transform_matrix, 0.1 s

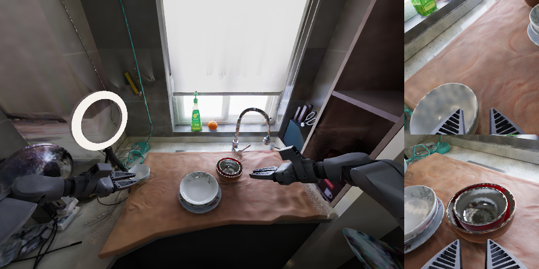R 521 -213 127, 49 63 -61, 70 -70 -16, 28. L 526 350 89, 63 -50 -59, -74 -62 -28, 30. Base. Camera 52 25 650, 84 0 -55, 0 -100 0
right matrix: 0.527 0.698 0.486 0.521 0.346 -0.698 0.627 -0.213 0.777 -0.162 -0.609 0.127; gripper: 0.028
left matrix: 0.227 -0.739 0.635 0.526 -0.612 -0.615 -0.497 0.350 0.758 -0.276 -0.592 0.089; gripper: 0.030
base: 0.000 0.000 0.000

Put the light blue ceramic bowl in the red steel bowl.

right matrix: 0.527 0.697 0.486 0.521 0.346 -0.699 0.626 -0.213 0.776 -0.162 -0.609 0.127; gripper: 0.030
left matrix: 0.230 -0.743 0.628 0.527 -0.608 -0.614 -0.503 0.345 0.760 -0.266 -0.594 0.084
